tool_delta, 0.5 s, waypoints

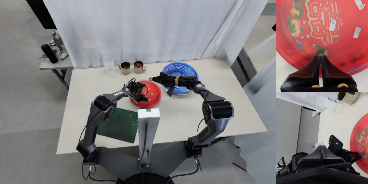R 104 718 543, -86 35 37, 42 90 13, 2. L 0 930 519, 9 98 19, 91 0 -42, 8. Camera 972, 0 85 53, 100 0 0

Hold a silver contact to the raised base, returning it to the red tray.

R500500500500500500498 L485502404489512539492
